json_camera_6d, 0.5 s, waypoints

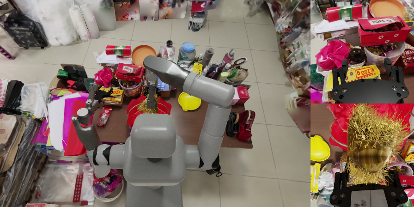R -18 -45 1029, -1 43 91, -100 -2 0, 58. L -323 -99 1153, 28 -68 67, 96 27 -13, 70. Camera 1239, 1 -47 -88
{"right": {"position": [-0.018, -0.045, 1.029], "rotation": [-0.012, 0.905, -0.425, -1.000, -0.016, -0.004], "gripper": 0.058}, "left": {"position": [-0.323, -0.099, 1.153], "rotation": [0.092, -0.680, -0.727, 0.956, 0.265, -0.127], "gripper": 0.070}}

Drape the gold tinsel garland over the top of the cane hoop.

{"right": {"position": [-0.029, -0.067, 1.082], "rotation": [-0.015, 0.849, -0.528, -1.000, -0.020, -0.004], "gripper": 0.017}, "left": {"position": [-0.323, -0.099, 1.153], "rotation": [0.092, -0.680, -0.727, 0.956, 0.265, -0.127], "gripper": 0.070}}
